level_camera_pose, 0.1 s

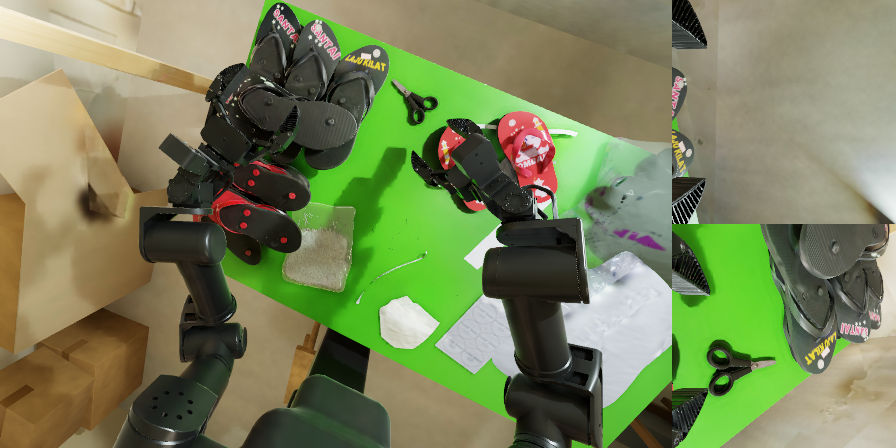R 61 694 12, -50 73 47, 72 6 69, 81. L -215 555 107, 59 24 77, 79 0 -61, 105. Camera 781, -19 95 -24, 98 20 0
R515674253450573547572506569081 L446639277559524577579500439105

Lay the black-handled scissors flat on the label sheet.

R511670264449573545568503573082
